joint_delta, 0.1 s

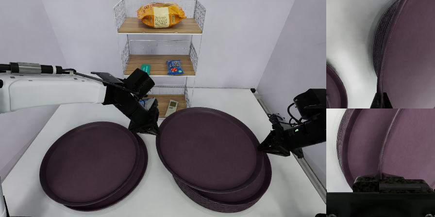R joints 2 68 47 -51 -27 22, 237 -316 140, 25 46 -85, 20 84 51, 6. L joints -45 112 89 -40 20 -40, 297 27 140, 6 -53 -85, -18 -84 51, 6. Camera -84 5 589, 75 0 -66, 1 -100 1

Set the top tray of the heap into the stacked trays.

R399474467469472408494 L470564586494484478494
